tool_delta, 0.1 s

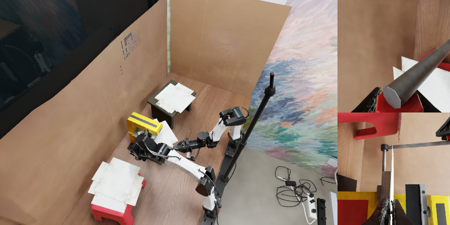R 39 1185 633, -98 0 -21, 0 -100 0, 2. L -197 1031 535, -69 64 35, 57 77 -28, 29. Camera 1367, 0 79 61, 100 0 0

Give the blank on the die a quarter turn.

R501500475500535499498 L500500500500500500499
